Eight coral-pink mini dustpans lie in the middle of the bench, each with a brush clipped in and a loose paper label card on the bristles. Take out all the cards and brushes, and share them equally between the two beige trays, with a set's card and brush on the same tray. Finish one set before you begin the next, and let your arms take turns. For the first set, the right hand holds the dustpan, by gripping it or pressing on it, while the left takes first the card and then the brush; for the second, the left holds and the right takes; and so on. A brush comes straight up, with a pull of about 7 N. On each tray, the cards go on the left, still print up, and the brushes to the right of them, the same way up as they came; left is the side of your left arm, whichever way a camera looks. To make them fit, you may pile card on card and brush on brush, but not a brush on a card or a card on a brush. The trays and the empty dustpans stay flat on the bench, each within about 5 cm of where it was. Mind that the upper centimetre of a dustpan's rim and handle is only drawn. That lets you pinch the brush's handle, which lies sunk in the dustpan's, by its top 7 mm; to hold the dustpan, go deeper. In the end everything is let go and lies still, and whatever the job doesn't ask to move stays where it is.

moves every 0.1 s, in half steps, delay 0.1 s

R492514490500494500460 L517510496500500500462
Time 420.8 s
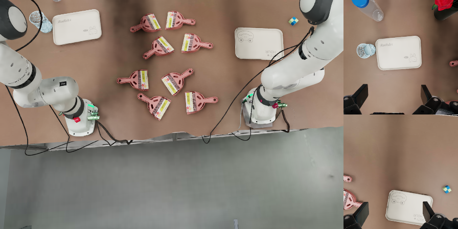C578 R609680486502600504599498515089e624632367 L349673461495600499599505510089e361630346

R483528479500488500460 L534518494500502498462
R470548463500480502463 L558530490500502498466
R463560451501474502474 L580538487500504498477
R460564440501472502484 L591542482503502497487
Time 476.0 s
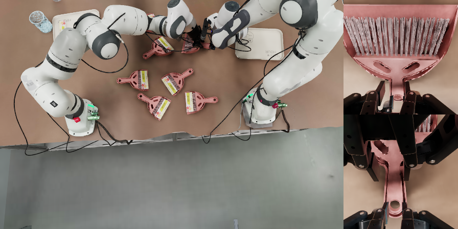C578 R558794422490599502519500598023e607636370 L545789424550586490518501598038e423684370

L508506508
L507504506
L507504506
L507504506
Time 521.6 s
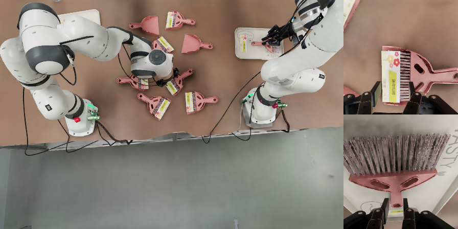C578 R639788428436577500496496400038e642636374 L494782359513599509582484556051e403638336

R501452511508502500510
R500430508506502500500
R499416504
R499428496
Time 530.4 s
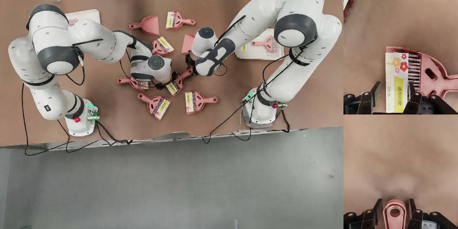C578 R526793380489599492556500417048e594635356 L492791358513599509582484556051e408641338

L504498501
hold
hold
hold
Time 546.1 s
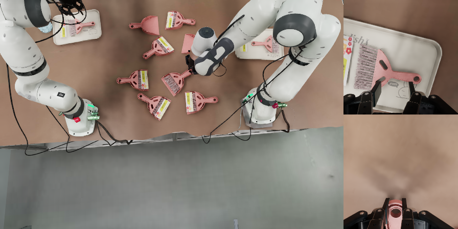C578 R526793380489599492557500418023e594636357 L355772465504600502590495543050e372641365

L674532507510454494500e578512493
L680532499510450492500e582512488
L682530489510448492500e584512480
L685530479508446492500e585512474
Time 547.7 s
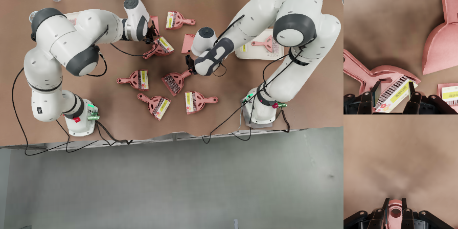C578 R526793380489599492557500418023e594636357 L472781426519597513510485598050e415647336

L593504396506446483500e533514405
L583502395504448483500e526514406
L569500398504450483500e519512408
L560498402504452483500e513512410
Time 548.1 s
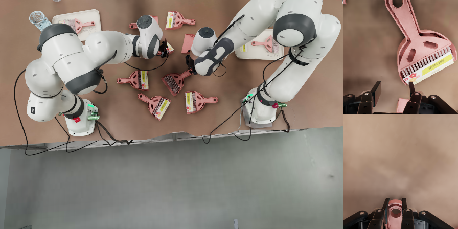C578 R526793380489599492557500418023e594636357 L491781405524596515485488598050e419648323

L550496408504454483500e507512415
L543496414504456483500e504512419
L532496422504460483500e501512424
L526494432504462484500e497512429
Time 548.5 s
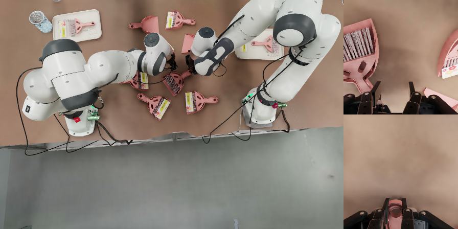C578 R526793380489599492557500418023e594636357 L503780386529594517465494593050e420649310

L517494442504466484500e495510437
L512494453503468486500e494510443
L505494466505472489500e494510451
L499496479507476489500e494508459
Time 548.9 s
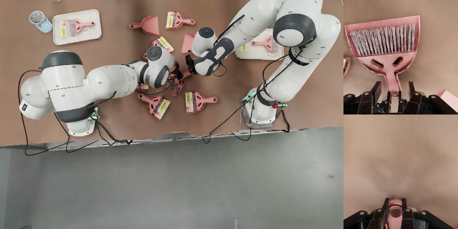C578 R526793380489599492557500418023e594636357 L509779371533593518451501587050e419650301

L494496492508480492500e496508468
L488498505508484494500e498506477
L483500516509488496500e500506484
L481500526509490496500
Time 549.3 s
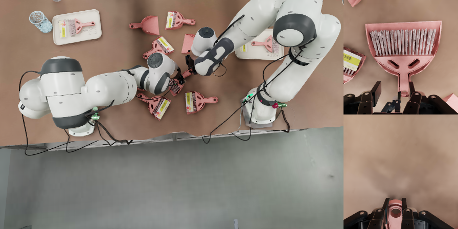C578 R526793380489599492557500418023e594636357 L511778366534592519446503584050e418650298

L480500528511492497500
L480500528511492499500
L480500528511494499500
L484502521509494498500
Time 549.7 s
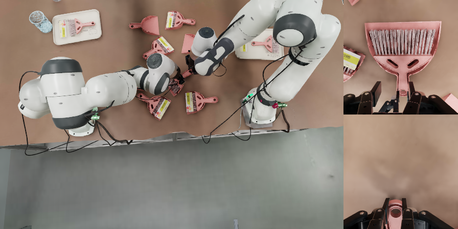C578 R526793380489599492557500418023e594636357 L510778367535592521445502583050e418650297

L488502514506496500500
L495500505
hold
hold
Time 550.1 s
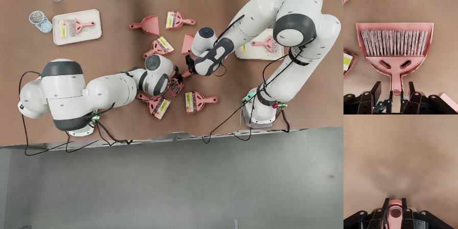C578 R526793380489599492557500418023e594636357 L508779369534591524443499582050e418651296

hold
hold
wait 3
L513512505498500500488
L524522512498500500488
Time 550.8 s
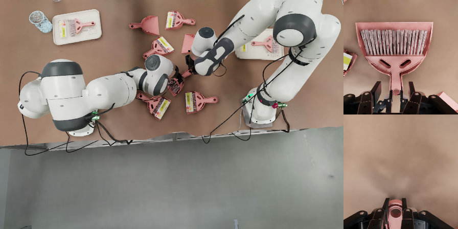C578 R526793380489599492557500418023e594636357 L508778369534591525443499582047e419651296

L532534519498498500491
L538542522
L536544520
L533538515e539544500
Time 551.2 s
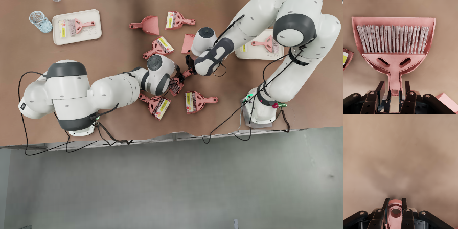C578 R526793380489599492557500418023e594636357 L511782372534590526441499581038e422654296

L529536509e533540498
L525532506
L522530504498506501500
L520530503496506501500
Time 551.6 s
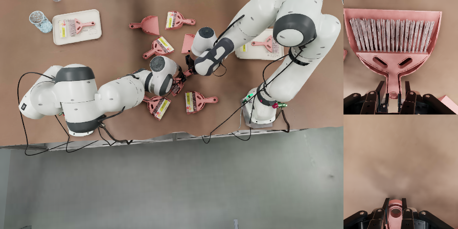C578 R526793380489599492557500418023e594636357 L513785373534590527440498580038e425659295

L518526503496506501500
L518526503496506501500
L516524502496506501500
L515520500494506499500
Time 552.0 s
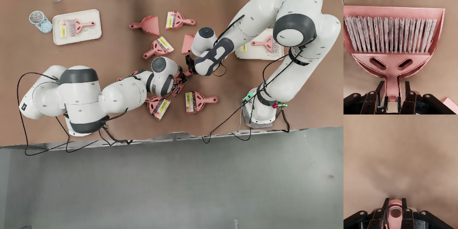C578 R526793380489599492557500418023e594636357 L514787374534590527440498580038e427661295

L515516498494506499500
L513512497496504499500e508508508
L513510497496504501500e507508506
L513508497496504501500
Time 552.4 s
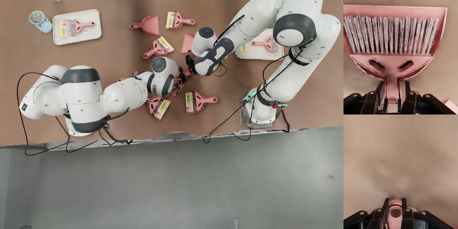C578 R526793380489599492557500418023e594636357 L514788374534590527440499580038e428661296

L511508499
L506506501
L502504500
hold
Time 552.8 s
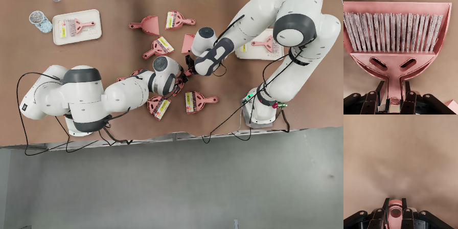C578 R526793380489599492557500418023e594636357 L515789374534591525442500581038e428662296

hold
hold
hold
hold
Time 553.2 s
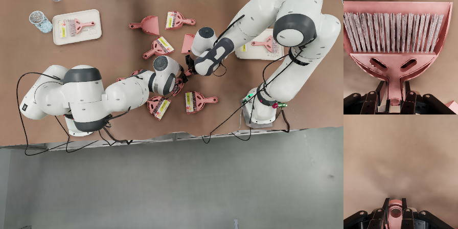C578 R525793380489599492557500418023e594636357 L516790374534591524442500581038e428662297

hold
L498498500500500500462
L498498500500500500462
L498498500500500500466
L500498500500500500476
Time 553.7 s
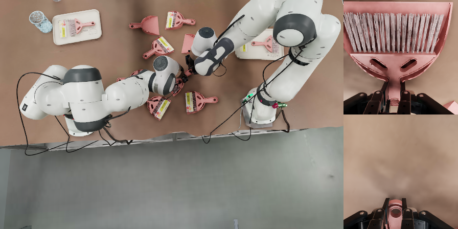C578 R526793380489599492557500418023e594636357 L516790374534591524442500581018e428662297

L498498500500500500482
L498498500500500500482
L498486500500500500483
L498472500
L498456500
L498442500
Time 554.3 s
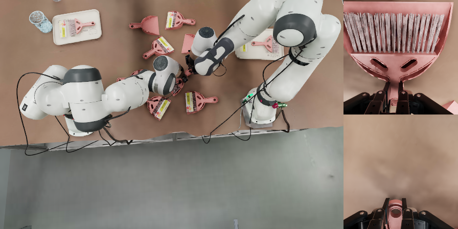C578 R525793380488599492556500417023e594636357 L515789374534591524442500582017e428662296

R502504499 L488434489
R503506495 L478428480e453452475
R501506496 L448436478496500501490e441438481
R499504498 L415450478494500507490
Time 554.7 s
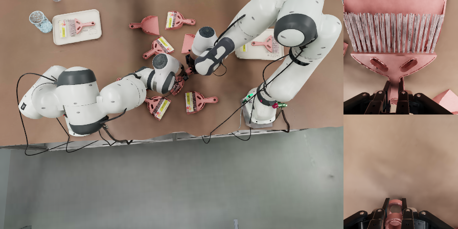C578 R526793380489599492556500417023e594635356 L515781374535590526443499582017e424658294

R496504499 L404466482492500508490
R499504498 L399472507491502512490
R498504500 L400476528488504514490
L406476544488508515490
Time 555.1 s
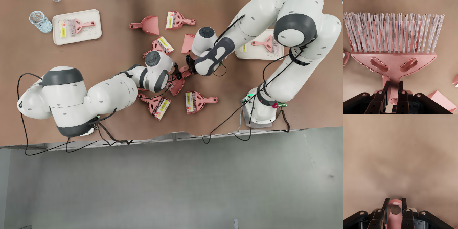C578 R526793380489599492557500418023e594635356 L505777374532592524443498582017e419653292

R498502501500500500520 L409476549488510515490
R496500501502500500520 L413478550486510513490
R495500503502500500520 L415482549486510513490
R495486503502500500511 L416484547487510511490e469460548
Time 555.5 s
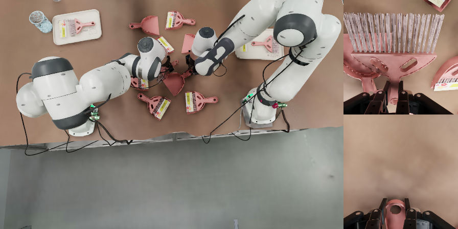C578 R526793380489599492557499418037e594635356 L493774383526595520445498583017e415648297

R495472503 L416484547489510510490
R497460503 L418486547491510510490
R490440489502498500500 L418488547492510508490
R484424473502496500500 L417488549492508508490
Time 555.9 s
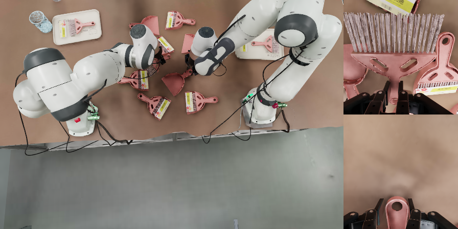C578 R525791380489599492558500418043e596634355 L480773394521597515449498586017e413644303

R479414462504494501500 L417488549492508506490
R471430445506490501507 L417490549492508506490
R464450431508488500507 L418492547493510504490
R460470422508486500505 L418492545493510504490
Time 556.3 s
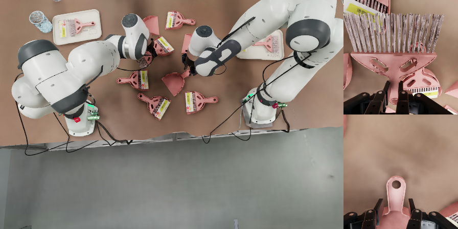C578 R519782373488599494563503422050e600632349 L468772403518597513451497587017e411642309

R459486417506486500500 L418494545493510502490
R455490418506486500500 L420494546493508502490
R449492423508486502500 L420494546494508500490
R445496424508486502500 L418494545494508500490
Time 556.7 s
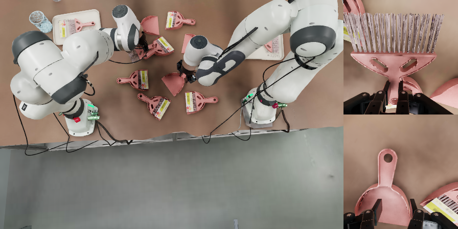C578 R514780362488599496569506428050e600631346 L458771410517598511454498589017e410640314

R442500421508486502500 L418496545496510499490
R440504421506486501500 L418496545496510499490
R438506420506486501500 L417498543497510497490
R437506422506486500500 L417498541497510497490
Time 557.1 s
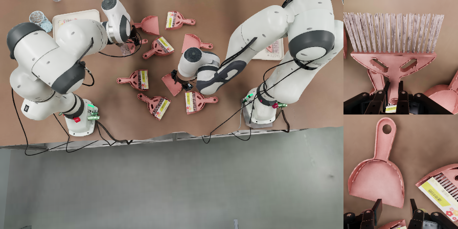C578 R505779348487599500576510436050e596632344 L444772420517598510457498590017e407638321

R437506422508486500500 L417498541497510497490
R437506424508486500500 L420498539497508497490
R436506426509486498500 L420500539497508495490
R438506426509486498500 L422500538497510495490
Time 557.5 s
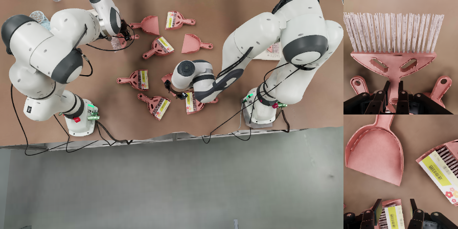C578 R497779335486599502582513444050e591635341 L431772427519598510460498592017e404637328

R436506428509486498500 L422502538497510495490
R436508426509486498500 L424500538498510493490
R441510433509488498500 L426500541498508493490
R444510438509488498500 L428498546500508492490
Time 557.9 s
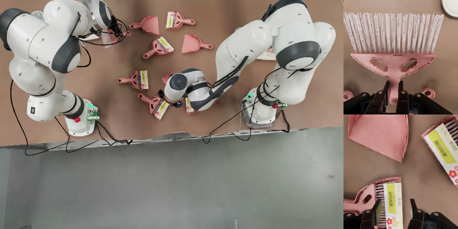C578 R490779325486599505586515451050e586637339 L418773432520598508463499593017e402637334

R458510460506494500500 L432496549500508492490
R472508480 L432496549501508490490
R484508496 L429498550500506492490
R491504504 L427500550502506492490
